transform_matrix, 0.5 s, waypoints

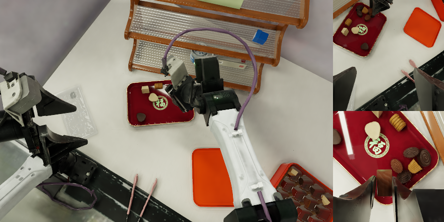R 365 84 100, 6 66 -75, 99 -15 -5, 22. L 135 213 319, 70 -56 -44, -50 -83 24, 86. Camera 150 -2 761, 23 14 -96, 51 -86 0
right matrix: 0.141 0.988 0.064 0.365 0.736 -0.148 0.661 0.084 0.662 -0.046 -0.748 0.100; gripper: 0.022
left matrix: 0.499 -0.504 0.705 0.135 -0.052 -0.829 -0.556 0.213 0.865 0.241 -0.440 0.319; gripper: 0.086

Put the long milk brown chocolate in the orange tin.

right matrix: 0.468 0.741 0.482 0.304 0.520 -0.672 0.527 -0.106 0.714 0.004 -0.700 0.116; gripper: 0.016
